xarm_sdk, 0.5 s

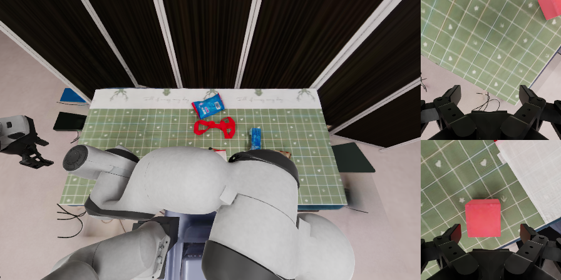R 251 331 131, 0 2 -100, -47 -88 -2, 85. L 313 619 247, 0 0 -100, -84 -55 0, 85. Camera 153 -18 855, 37 1 -93, 4 -100 0
right.set_servo_cartesian([251.2, 331.3, 131.4, -178.9, 0.4, -27.8])
right.set_gripper_position(849)
left.set_servo_cartesian([312.8, 619.1, 246.6, -179.9, 0.1, -56.8])
left.set_gripper_position(849)

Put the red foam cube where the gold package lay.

right.set_servo_cartesian([252.2, 351.3, 97.0, -179.8, -0.1, -26.7])
left.set_servo_cartesian([312.8, 619.1, 246.6, -180.0, 0.0, -56.8])
